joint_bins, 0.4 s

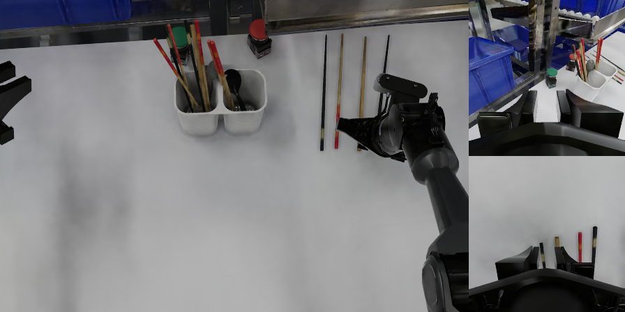R joints 3 123 -85 2 46 18, 453 -271 42, 22 2 -98, 26 96 8, 21. L joints 17 104 -81 -69 60 -91, 466 276 262, 65 -63 -44, -66 -75 9, 21. Camera 108 -30 1019, 31 0 -95, 1 -100 0

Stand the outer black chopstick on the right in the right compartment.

128 128 129 130 128 127 65 128 128 128 128 128 128 64
